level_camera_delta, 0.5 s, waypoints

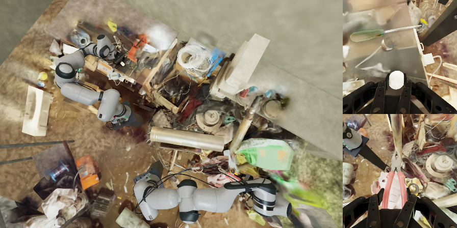R 456 1081 -329, -39 91 15, 59 12 80, 59. L -519 1375 735, 18 97 -16, -68 0 -74, 37. Camera 1394, 0 99 14, 100 0 0

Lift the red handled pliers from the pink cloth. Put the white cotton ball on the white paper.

R499502500500500501460 L499500500500500500463
